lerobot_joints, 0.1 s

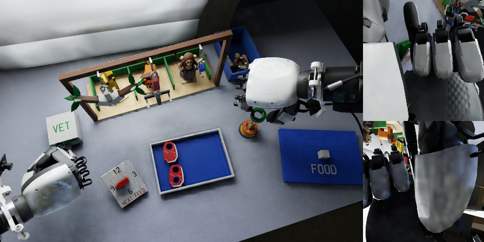R joints -31 -48 65 -82 32 -1, 416 -190 110, -15 12 -98, -60 -80 -1, 32, tips 22 103 80, 26 47 87, 23 74 8, 41 72 -2, 58 70 -13. L joints 77 -50 67 33 -63 105, 415 271 74, 49 7 -87, 12 -99 -2, 29, tips 35 -100 70, 36 -49 77, 15 -76 6, 30 -74 -6, 46 -72 -18. Camera 225 27 636, 36 -7 -93, -20 -98 0
{"right_j1.pos": -30.8, "right_j2.pos": -48.4, "right_j3.pos": 65.3, "right_j4.pos": -81.8, "right_j5.pos": 32.0, "right_j6.pos": -1.3, "right_grip.pos": 34, "right_thumb_x.pos": 22.3, "right_thumb_y.pos": 102.6, "right_thumb_z.pos": 80.4, "right_index_x.pos": 26.2, "right_index_y.pos": 47.0, "right_index_z.pos": 87.5, "right_middle_x.pos": 23.2, "right_middle_y.pos": 74.4, "right_middle_z.pos": 8.0, "right_ring_x.pos": 40.5, "right_ring_y.pos": 72.0, "right_ring_z.pos": -2.3, "right_little_x.pos": 57.7, "right_little_y.pos": 69.6, "right_little_z.pos": -13.1, "left_j1.pos": 76.6, "left_j2.pos": -50.3, "left_j3.pos": 66.8, "left_j4.pos": 32.9, "left_j5.pos": -62.9, "left_j6.pos": 105.3, "left_grip.pos": 30, "left_thumb_x.pos": 34.5, "left_thumb_y.pos": -99.7, "left_thumb_z.pos": 69.7, "left_index_x.pos": 36.2, "left_index_y.pos": -49.2, "left_index_z.pos": 76.7, "left_middle_x.pos": 14.9, "left_middle_y.pos": -75.9, "left_middle_z.pos": 5.7, "left_ring_x.pos": 30.1, "left_ring_y.pos": -74.2, "left_ring_z.pos": -5.6, "left_little_x.pos": 45.6, "left_little_y.pos": -72.4, "left_little_z.pos": -17.9}

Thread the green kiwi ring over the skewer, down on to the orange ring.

{"right_j1.pos": -31.7, "right_j2.pos": -48.8, "right_j3.pos": 65.6, "right_j4.pos": -79.8, "right_j5.pos": 32.2, "right_j6.pos": -3.2, "right_grip.pos": 15, "right_thumb_x.pos": 22.3, "right_thumb_y.pos": 102.9, "right_thumb_z.pos": 80.5, "right_index_x.pos": 26.2, "right_index_y.pos": 46.9, "right_index_z.pos": 87.5, "right_middle_x.pos": 23.2, "right_middle_y.pos": 74.4, "right_middle_z.pos": 8.0, "right_ring_x.pos": 40.5, "right_ring_y.pos": 72.0, "right_ring_z.pos": -2.3, "right_little_x.pos": 57.7, "right_little_y.pos": 69.6, "right_little_z.pos": -13.0, "left_j1.pos": 76.6, "left_j2.pos": -50.3, "left_j3.pos": 66.8, "left_j4.pos": 32.9, "left_j5.pos": -62.9, "left_j6.pos": 105.3, "left_grip.pos": 34, "left_thumb_x.pos": 34.5, "left_thumb_y.pos": -99.7, "left_thumb_z.pos": 69.7, "left_index_x.pos": 36.2, "left_index_y.pos": -49.5, "left_index_z.pos": 76.6, "left_middle_x.pos": 14.9, "left_middle_y.pos": -75.9, "left_middle_z.pos": 5.7, "left_ring_x.pos": 30.1, "left_ring_y.pos": -74.2, "left_ring_z.pos": -5.6, "left_little_x.pos": 45.6, "left_little_y.pos": -72.4, "left_little_z.pos": -17.9}
